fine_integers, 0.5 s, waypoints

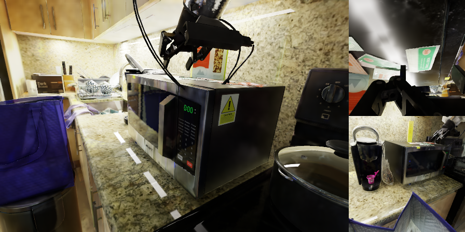R 695 -108 329, 29 64 -71, -90 43 2, 66. Camera 318 -450 328, 71 65 -28, 68 -73 5
69481,-10751,32904,-12922,20609,5596,6596

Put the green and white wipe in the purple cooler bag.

70504,-9796,29704,-13435,20296,5652,6582
